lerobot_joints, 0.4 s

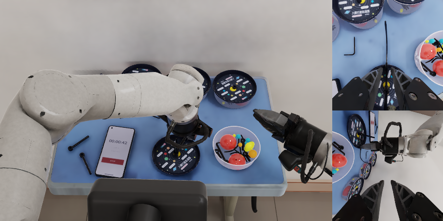R joints -81 -38 74 -81 -71 -45 -30, 496 -217 169, 57 82 -6, -17 19 97, 19. L joints -2 -89 34 -61 -147 38 35, 515 -44 34, 23 -10 -97, -41 -91 0, 20. Camera -142 -31 976, 62 3 -79, 5 -100 0
{"right_j1.pos": -80.7, "right_j2.pos": -38.4, "right_j3.pos": 73.7, "right_j4.pos": -81.3, "right_j5.pos": -71.2, "right_j6.pos": -45.1, "right_j7.pos": -29.6, "right_grip.pos": 23, "left_j1.pos": -2.0, "left_j2.pos": -89.3, "left_j3.pos": 34.2, "left_j4.pos": -60.9, "left_j5.pos": -147.3, "left_j6.pos": 38.1, "left_j7.pos": 35.0, "left_grip.pos": 25}

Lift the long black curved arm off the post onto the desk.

{"right_j1.pos": -80.7, "right_j2.pos": -38.4, "right_j3.pos": 73.7, "right_j4.pos": -81.3, "right_j5.pos": -71.2, "right_j6.pos": -45.1, "right_j7.pos": -29.6, "right_grip.pos": 24, "left_j1.pos": -0.6, "left_j2.pos": -90.2, "left_j3.pos": 34.6, "left_j4.pos": -58.7, "left_j5.pos": -146.2, "left_j6.pos": 38.3, "left_j7.pos": 33.8, "left_grip.pos": 24}
